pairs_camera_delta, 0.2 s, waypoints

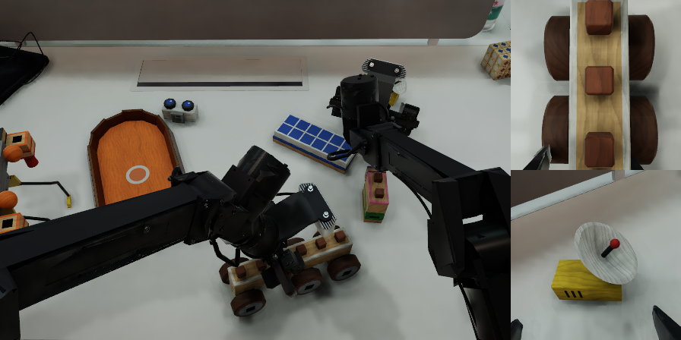R 251 -141 936, 40 -42 81, 90 32 -28, 87. L 49 129 703, 47 39 80, 37 73 -57, 48. Camera 698, -2 -61 -79

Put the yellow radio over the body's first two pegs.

R: grip=+1 | L: position x=+0 y=+0 z=+0 rotation rx=+0.1 ry=-0.1 rz=+0.0
